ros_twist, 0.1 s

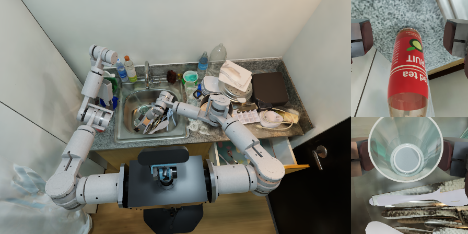R 529 215 254, 26 39 -88, 83 -56 -1, 69. L 521 420 463, -29 19 -94, -56 -83 0, 102. Camera -114 -25 1571, 46 -3 -89, -7 -100 0

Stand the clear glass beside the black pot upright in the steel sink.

right_twist: {linear: {x: -0.012, y: 0.008, z: -0.010}, angular: {x: 0.05, y: 0.04, z: -0.01}}
right_gripper: {position: 0.068}
left_twist: {linear: {x: 0.000, y: 0.000, z: 0.000}, angular: {x: 0.00, y: 0.00, z: 0.00}}
left_gripper: {position: 0.101}
